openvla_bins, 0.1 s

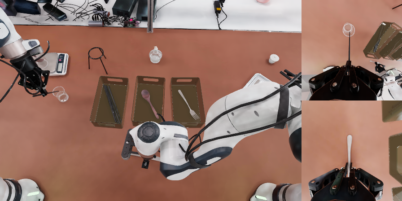R -14 261 927, -3 46 89, 20 -86 46, 10. L -454 -34 852, 25 78 58, 95 -32 2, 6. Camera 961, 2 -45 -89

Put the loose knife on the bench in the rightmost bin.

128 128 128 128 128 128 0 128 128 128 128 128 128 1
